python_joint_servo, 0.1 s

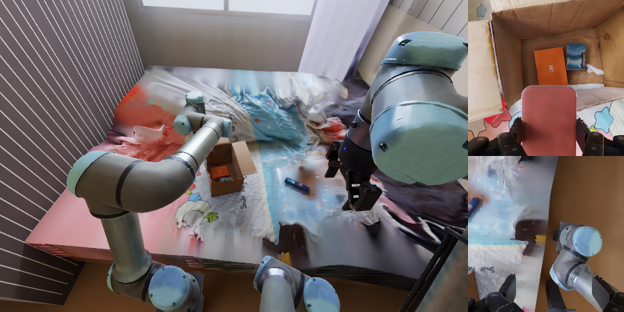R joints 68 -121 71 -41 -94 -120, 171 -189 593, -4 -7 -100, -99 -14 5, 87. L joints 78 -72 88 -108 -92 -110, 629 240 225, 1 -4 -100, -99 -15 -1, 63. Camera -87 53 987, 66 2 -75, 7 -100 3
right.servo_j([1.184, -2.106, 1.242, -0.712, -1.648, -2.091])
right.gripper.move(0.087)
left.servo_j([1.366, -1.248, 1.529, -1.885, -1.603, -1.915])
left.gripper.move(0.063)

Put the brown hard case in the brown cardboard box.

right.gripper.move(0.088)
left.servo_j([1.320, -1.240, 1.464, -1.828, -1.602, -1.961])
left.gripper.move(0.023)
